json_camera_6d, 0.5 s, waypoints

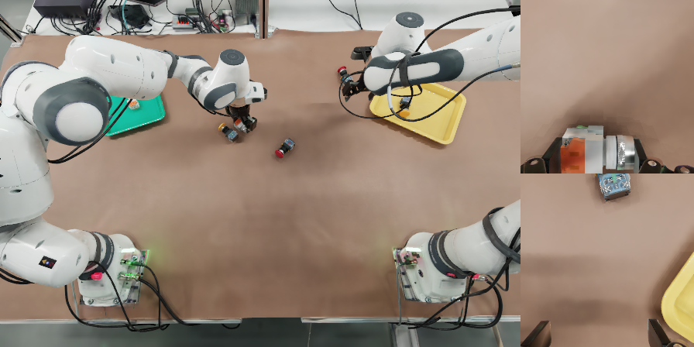R 372 -282 991, -2 32 95, 99 -9 5, 84. L -73 -190 1048, 1 36 93, 78 58 -23, 61. Camera 934, -1 -34 -94
{"right": {"position": [0.372, -0.282, 0.991], "rotation": [-0.099, -0.944, 0.315, 0.995, -0.086, 0.054], "gripper": 0.084}, "left": {"position": [-0.073, -0.190, 1.048], "rotation": [0.625, -0.729, 0.280, 0.781, 0.580, -0.232], "gripper": 0.061}}

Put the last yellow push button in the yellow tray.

{"right": {"position": [0.290, -0.257, 0.979], "rotation": [-0.227, -0.933, 0.281, 0.974, -0.215, 0.072], "gripper": 0.085}, "left": {"position": [-0.079, -0.209, 1.004], "rotation": [0.630, -0.729, 0.266, 0.776, 0.590, -0.221], "gripper": 0.020}}
